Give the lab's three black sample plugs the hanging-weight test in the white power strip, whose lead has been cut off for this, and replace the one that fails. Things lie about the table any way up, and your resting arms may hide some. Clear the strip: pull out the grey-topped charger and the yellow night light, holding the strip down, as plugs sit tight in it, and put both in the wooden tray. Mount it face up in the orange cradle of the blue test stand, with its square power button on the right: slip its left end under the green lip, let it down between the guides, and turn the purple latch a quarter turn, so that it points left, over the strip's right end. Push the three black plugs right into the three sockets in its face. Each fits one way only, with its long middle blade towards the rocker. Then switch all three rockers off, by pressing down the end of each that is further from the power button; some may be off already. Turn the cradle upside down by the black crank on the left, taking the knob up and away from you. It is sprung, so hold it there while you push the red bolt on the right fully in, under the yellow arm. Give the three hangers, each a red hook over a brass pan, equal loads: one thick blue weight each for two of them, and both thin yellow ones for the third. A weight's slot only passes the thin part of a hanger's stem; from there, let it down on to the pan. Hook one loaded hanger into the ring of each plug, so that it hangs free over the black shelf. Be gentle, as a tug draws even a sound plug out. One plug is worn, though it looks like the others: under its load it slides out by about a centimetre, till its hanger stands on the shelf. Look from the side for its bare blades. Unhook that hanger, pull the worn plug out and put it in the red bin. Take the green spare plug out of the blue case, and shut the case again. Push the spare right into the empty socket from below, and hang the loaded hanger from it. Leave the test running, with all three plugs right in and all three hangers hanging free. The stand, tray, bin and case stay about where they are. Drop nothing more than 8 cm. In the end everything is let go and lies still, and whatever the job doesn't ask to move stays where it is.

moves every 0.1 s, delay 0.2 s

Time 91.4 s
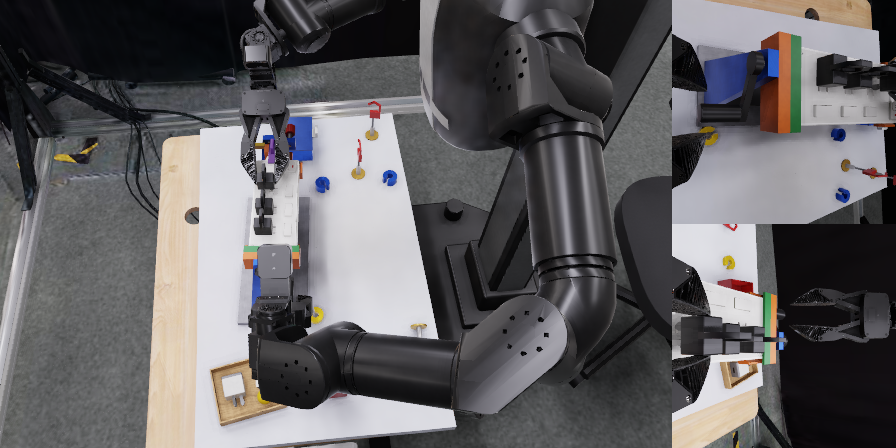C558 R466727421503545411400500496032e532693531 L478738368499576565600500501034e554649311

R500506501
R501505501
R500504502
R500503502
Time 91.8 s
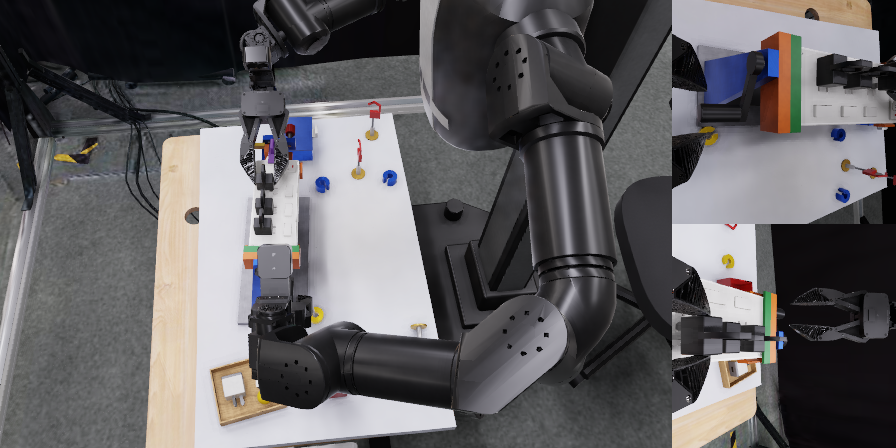C558 R466728420503544410400499496032e533693531 L478738368499576565600500501034e554649311

R500503502
R500503502
R500502502
R500502502
R500502501
R500502501
R500502502
R501502502
R501502501
R500502501
R500502502
R501502502
R501505502
R500508502
R500511502
R501512502
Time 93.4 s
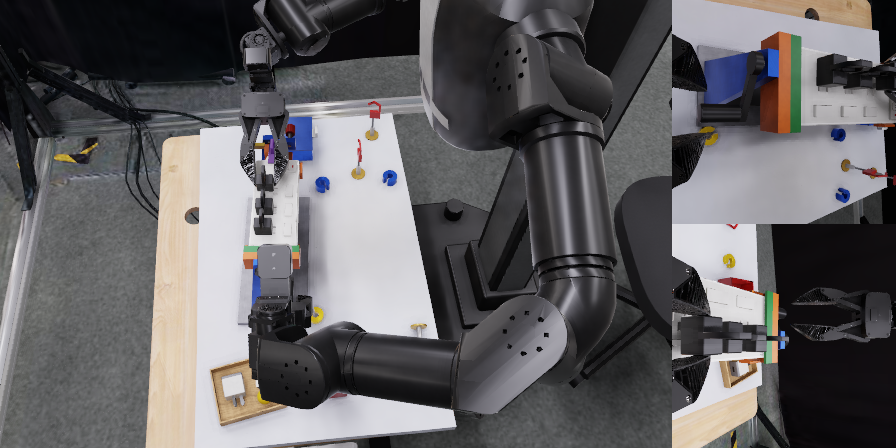C558 R466728420503544410400499496032e533693530 L478738368499576565600500501034e554649311

R501514502
R501512502
R501512502
R501513502
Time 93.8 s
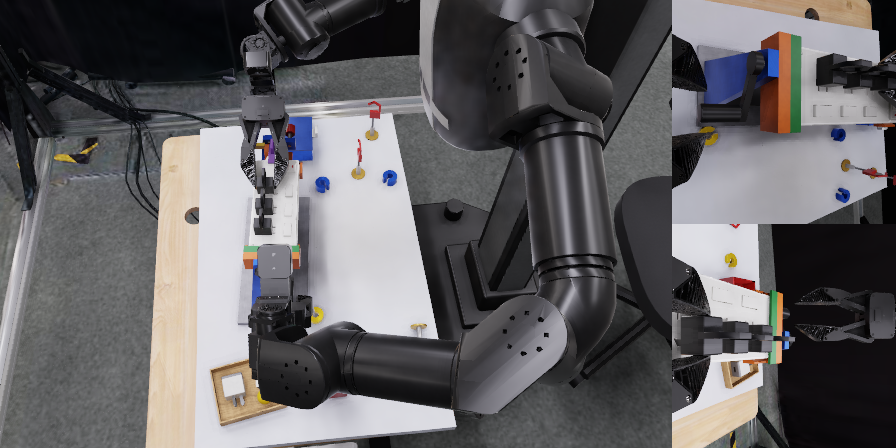C558 R466731420503543410400498496032e533694530 L478738368499576565600500501034e554649311

R501515502
R501516503
R500500500500500500490
R500500500
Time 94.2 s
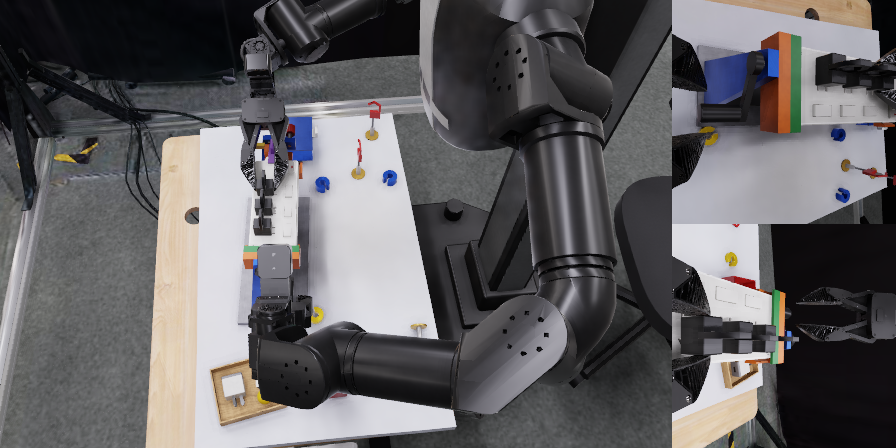C558 R466732420503542409400498495032e533694529 L478738368499576565600500501034e554649311

hold
hold
hold
R500501500500500500514 L503486509497500502493
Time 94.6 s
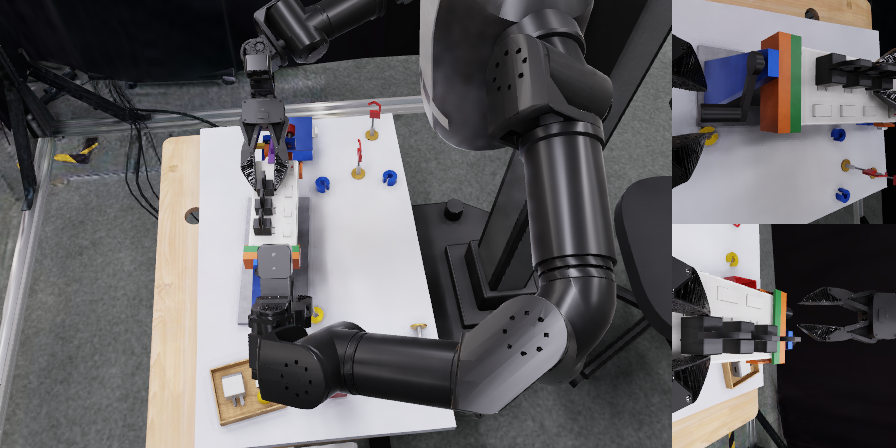C558 R466732420503543410400498495032e533694529 L478738368499576565600500501034e554648311

R500501500500500500513 L506472517495500503493
R500493508500500499514 L505469536494501506485
R500484515500501499508 L503476549493500507488
R499477527503503499507 L503485561493501507486
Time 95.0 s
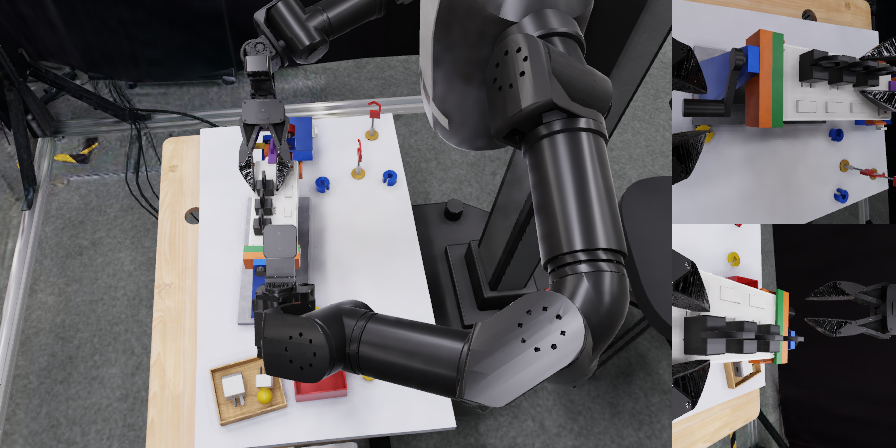C558 R466732421504543410400499495043e533693531 L479731374495580559600504503026e555645310

R500475533504503498505 L500491562493501507491
R501478547509508496500 L499497566494502507491
R503484559513513494500 L498501566494502506494
R510491563514515495500 L499503562495501505494e462548531
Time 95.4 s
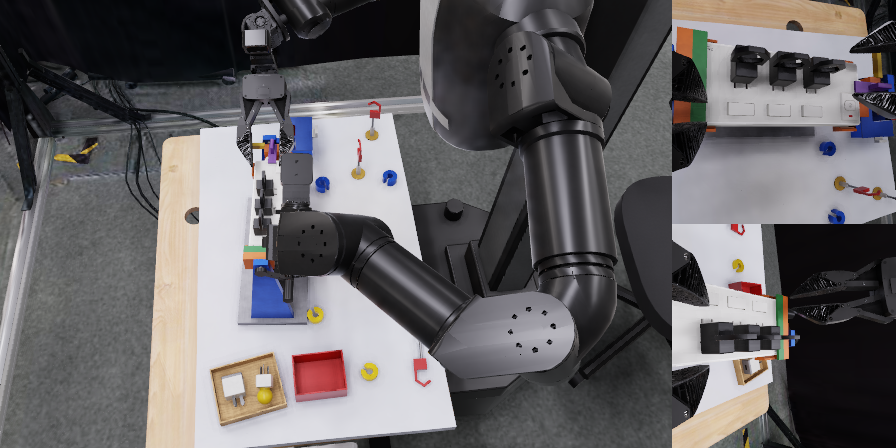C558 R466725432501548412400503501050e536689538 L478728393488586550599512503013e551649312

R515499562514516495500 L499503558496501505500e463544535
R523510558513518495500 L502504545498501503493
R527516555512519496500 L501503534498502502500
R533523552512519495500 L499502516
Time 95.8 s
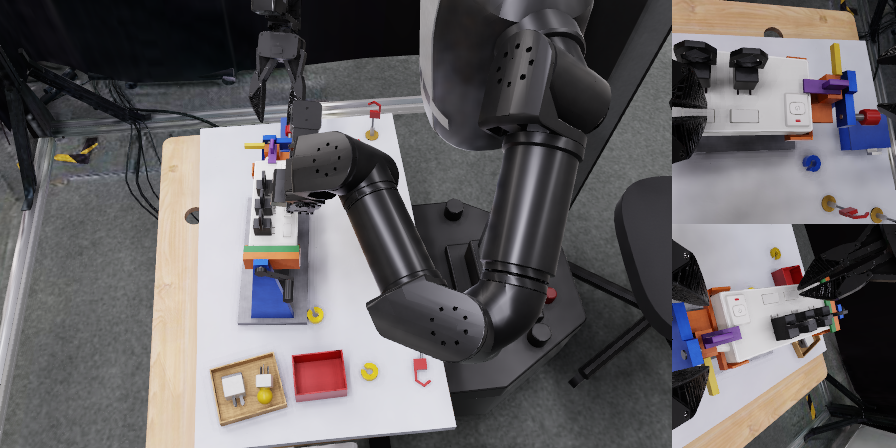C558 R470724457487565425404509525050e547680551 L477730415482588543598520502003e537664323

R533526551512519496500 L500500507
R534528549511519497500
R535529548510519496500
R534528543509518496500
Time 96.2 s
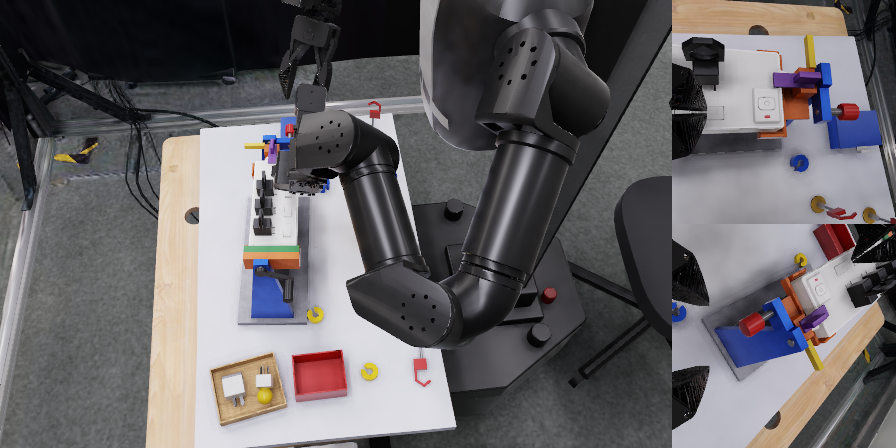C558 R482735481470579446416506555050e571674554 L477731421481589542598521500000e531668328

R531526539509516497500
R525520528507512498500
R518514520504509498500
R509506509502505499500
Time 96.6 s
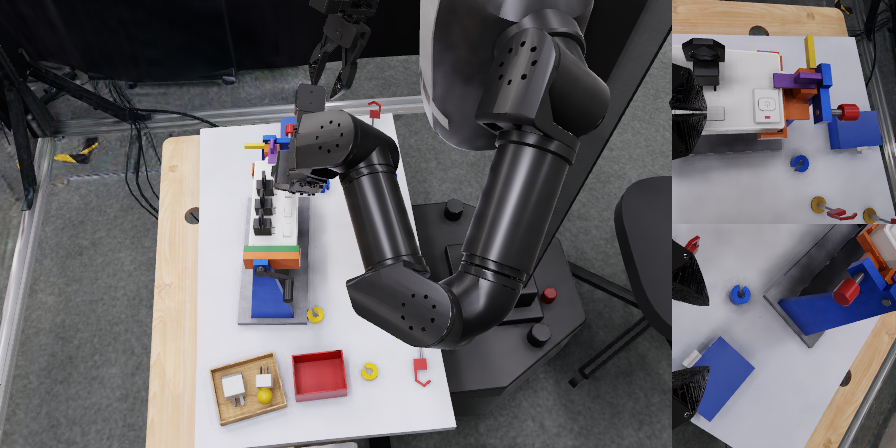C558 R492745496463585463430501571050e587670550 L477731421481589542598521500000e531668328

R502501503
hold
R499499499
R498499499
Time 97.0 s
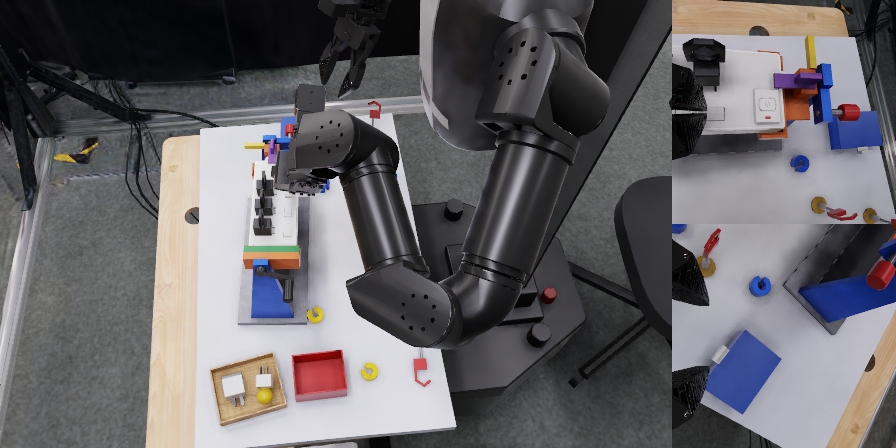C558 R496748500463587468434500575050e593669547 L477731421481589542598521500000e531668328

R498498499
R499498499
R499498499
R499498499
R499499499
R499499499
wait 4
L500503500
L500506500
L501508501
L502508501
L502508501
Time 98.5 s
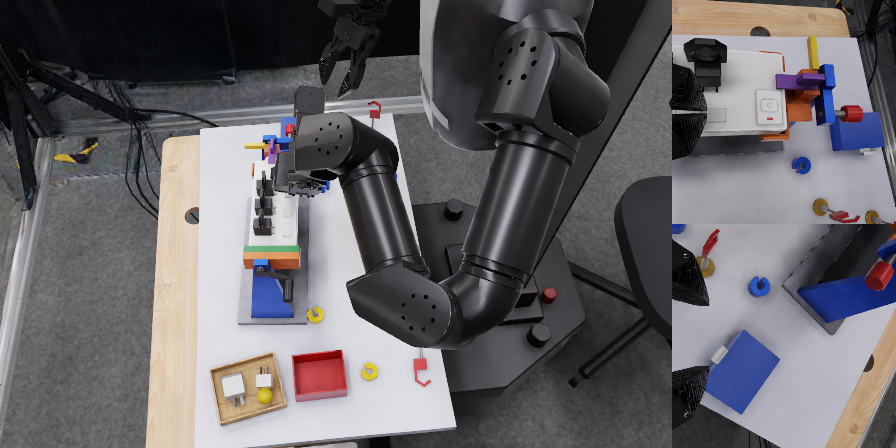C558 R496748499462587468434500575050e593669547 L476732421481589542598521500000e532668328

L502508501
L501505500
L502503500
L502503500
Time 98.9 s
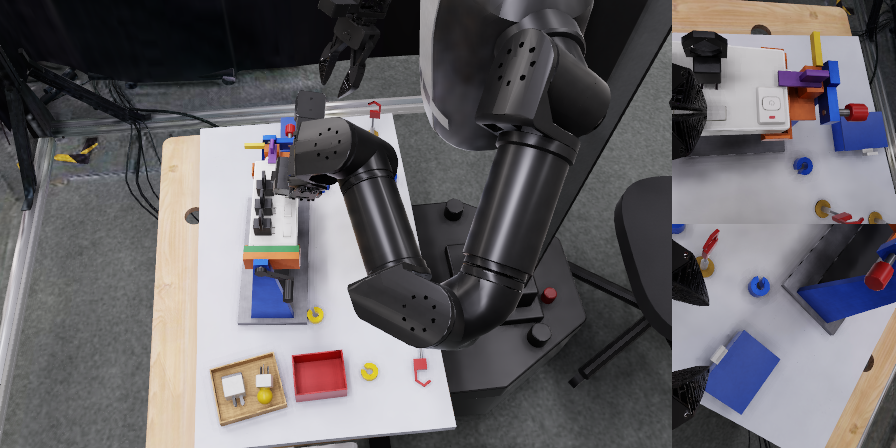C558 R496748499462587468434500575050e593669547 L476734421480589542598522500000e532669328

L503503500
L503503500
L503503500
L503503500
L503503500
L503496495
L503489491
L501490485
L498494483
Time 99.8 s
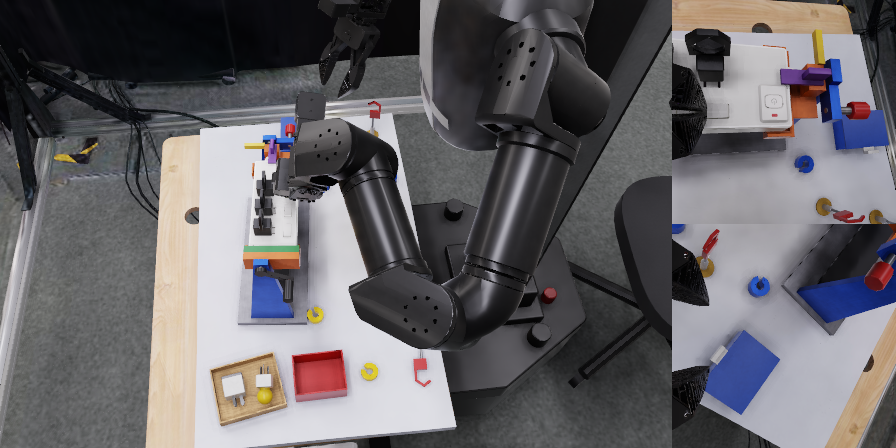C558 R496748499462587468434500575050e593669547 L477733419481589541598520500000e534668327

L500499482
L501499486
L501502490
L501504493
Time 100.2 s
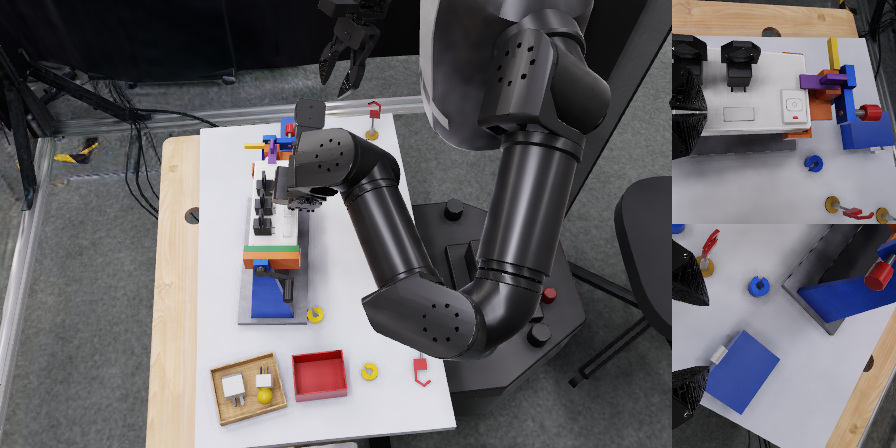C558 R496748499462587468434500575050e593669547 L477732413481589542598521500000e537664323

L501505494
L500503495
L500505498
L500506500
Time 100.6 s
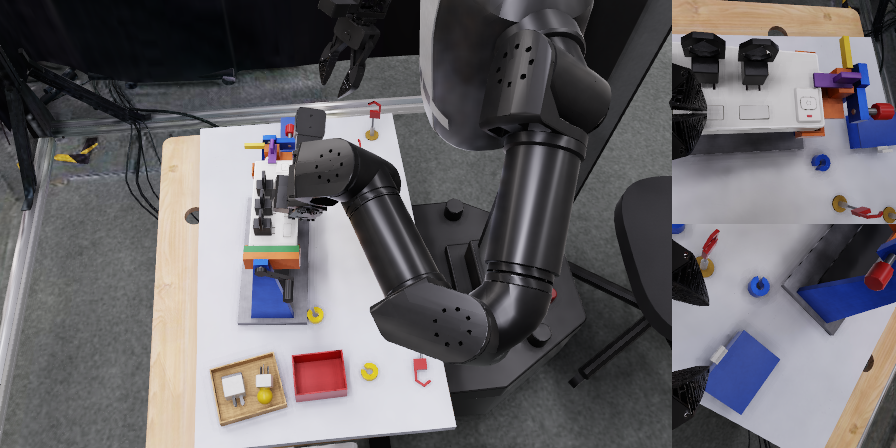C558 R496748499462587468434500575050e593669547 L477733410481589542598521500000e539663321

L501506501
L502504501
L502503502
L503503502
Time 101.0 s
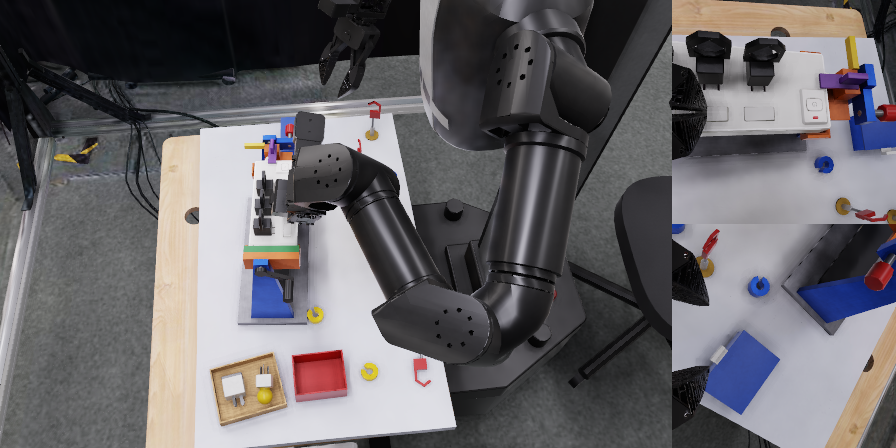C558 R496748499462587468434500575050e593669547 L476734410480589542598522500000e540663321

L503503501
L503503501
L503503501
L503503501
L503503501
L503496497
L504489492
L502490485
L499494483
L500499483
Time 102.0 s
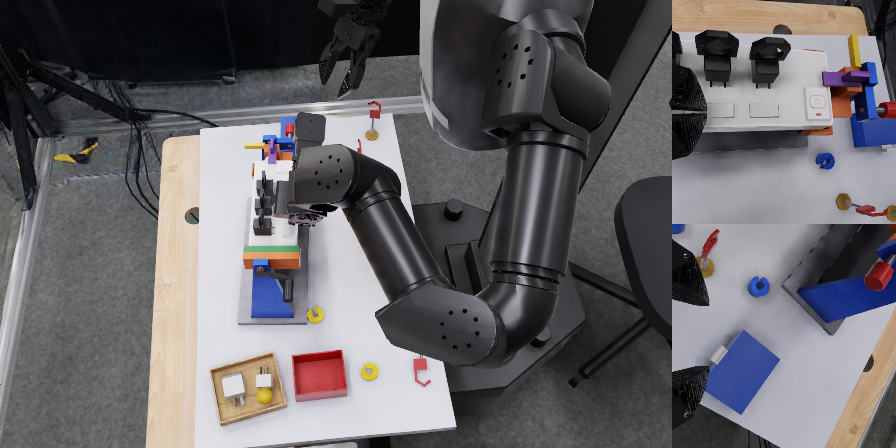C558 R496748499462587468434500575050e593669547 L477733408481589542598521500000e541661319

L500500486
L500502489
L501504492
L501505494
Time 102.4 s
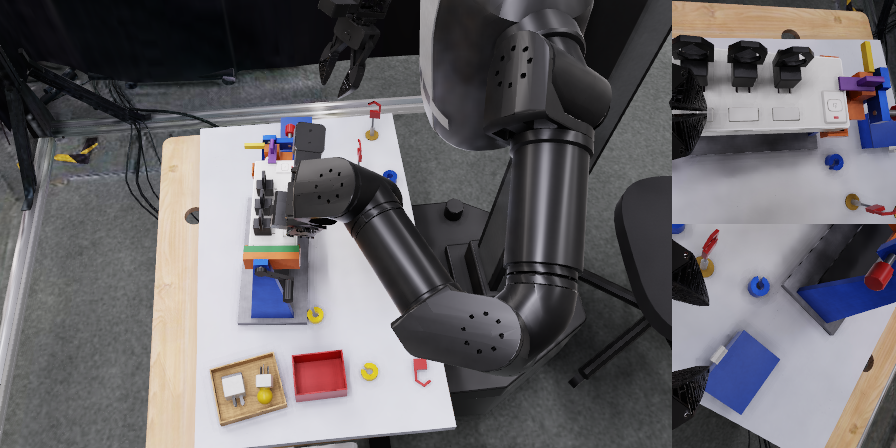C558 R496748499462587468434500575050e593669547 L477732402481589542598521500000e545657316

L501503496
L500505498
L500506500
L501507501
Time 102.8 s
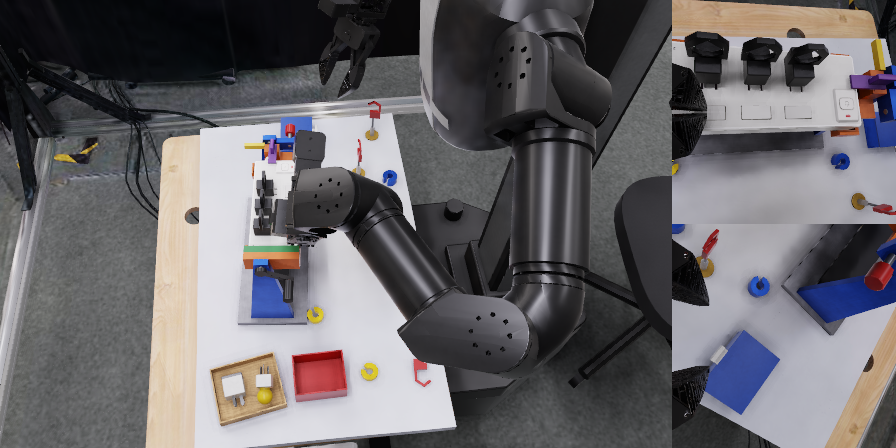C558 R496748499462587468434500575050e593669547 L477733399481589542598521500000e547656315

L502504502
L503503502
L503503502
L503503502
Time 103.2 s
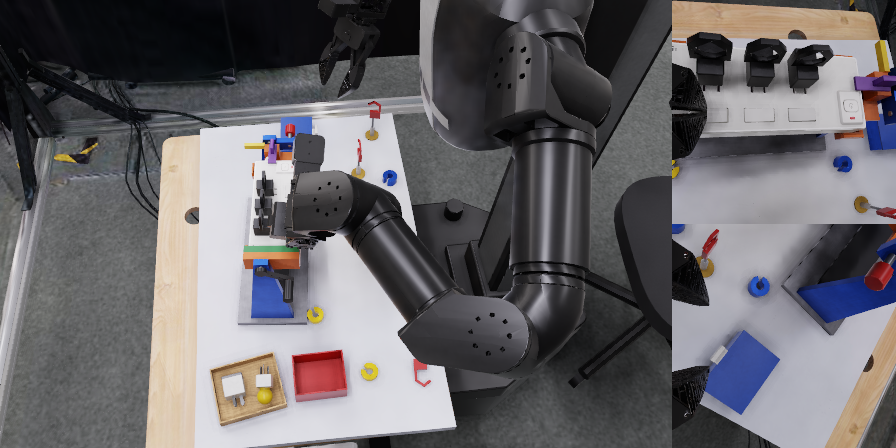C558 R496748499462587468434500575050e592668548 L476734399480589542598522500000e547656315

L503503502
L503503501
L503503501
L503503501
R492496490494491503492 L504496501
R485493479488482506492 L504488500
R482494478485476506480 L504477485503500498514
R479493473483473507484 L501471471506500497508
R474492472482472509475 L498486449509500493520
R475492471481471508482 L497502440512500490514
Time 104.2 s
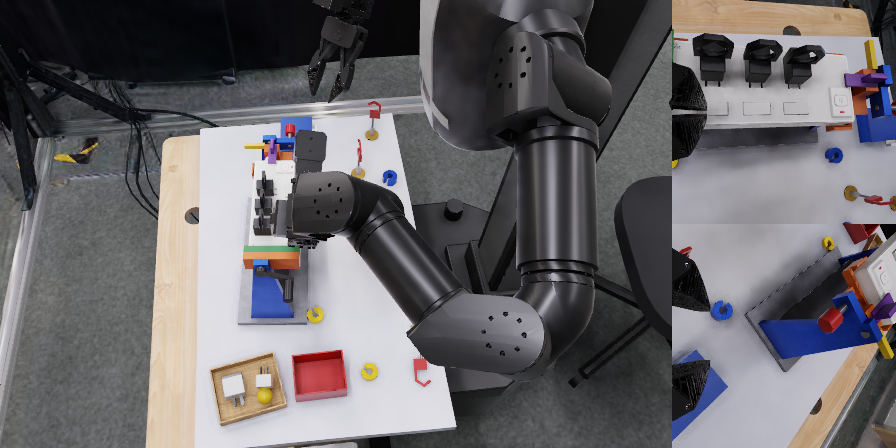C558 R489743489468574441416506554037e585667553 L479729396484588545598519500004e550652313

R476494474483474507480 L496521439510499490519
R475493476485477508487 L496530450509499491513
R480495480488482506485 L500529468508499492513
R483496484491487504491 L500523478506499494508
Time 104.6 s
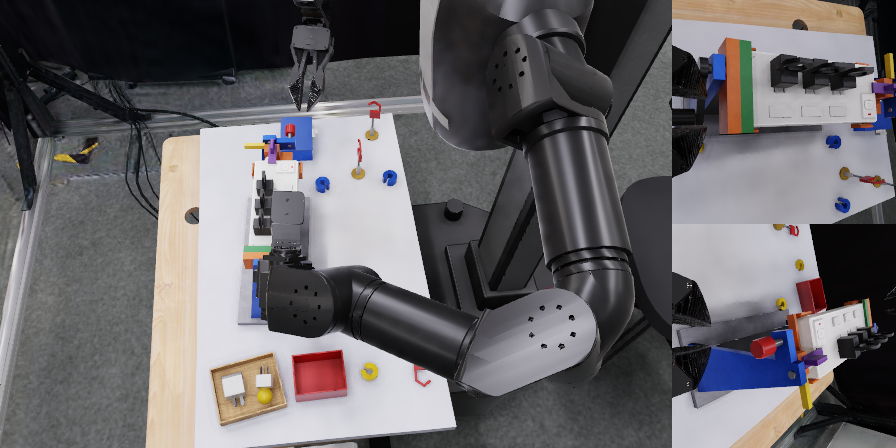C558 R481739476489552415401504515011e566675555 L478730376494581559600507500023e556644310

R491499492496493502500 L500511491504500497505
R496500498 L500505498
L501500502
R501502500 L501500502
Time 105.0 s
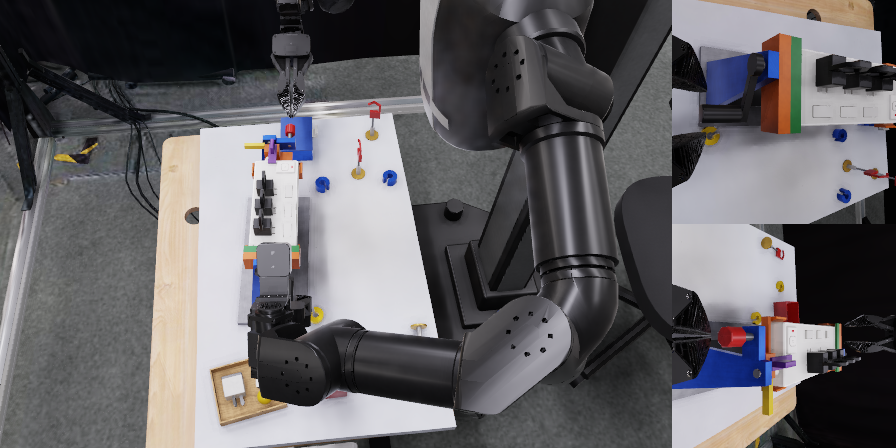C558 R475737471500542409400499499000e554682550 L478737368499577564600500501033e554649311

R501502500 L501500502
R501502501 L501500502
R502502501 L501500502
R502501501 L501500502
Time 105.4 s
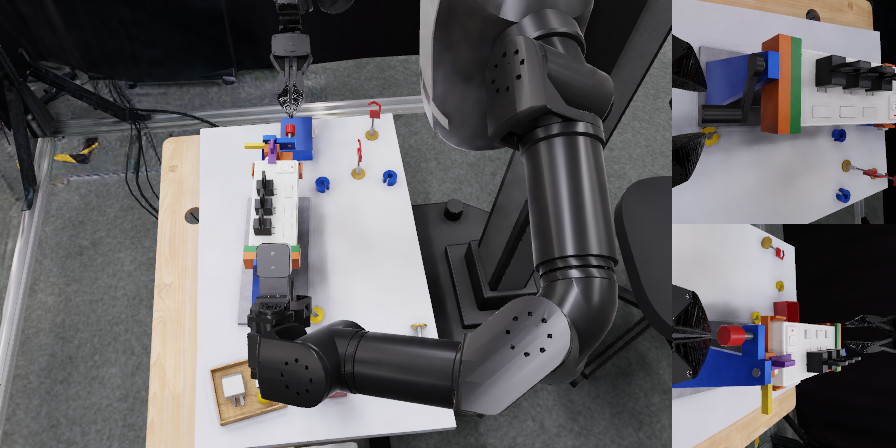C558 R475737471500542409400499499000e553683550 L478737368499577564600500501033e554649311

R502501501 L501500502
R502502501 L501500503
R501502501 L501500503
R501502501 L501500502
R501502501 L501500502
R501502501 L500500502
R501502501 L500500502
L500500502
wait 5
R500500498 L500507507
R500500495 L500514513
R500499493 L502519516500500500492
R500499492 L502519516500500500492
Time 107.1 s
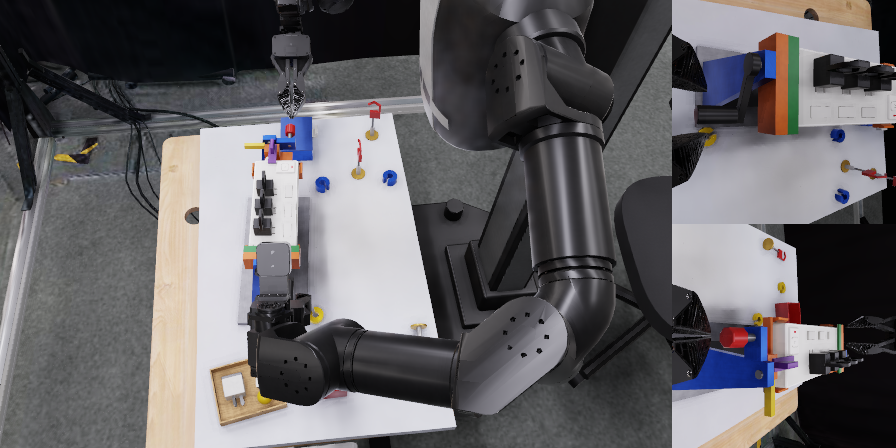C558 R476738471501543410400499499000e553683550 L477739370499576564600500501033e554650312

R500499492 L502512510500500500474
R499500492 L501505504500500500478
R499499495 L501499499499500500485
R499499498 L502496499499500500489
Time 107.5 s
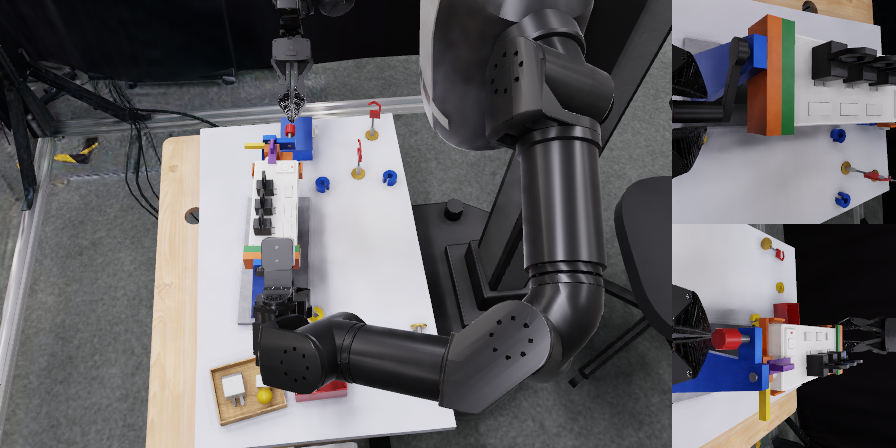C558 R476738468501543410400499499000e553683549 L478744375499576565600500501020e552654313

L504491499500500500489
L505487499500500500489
L504483499
L503481499
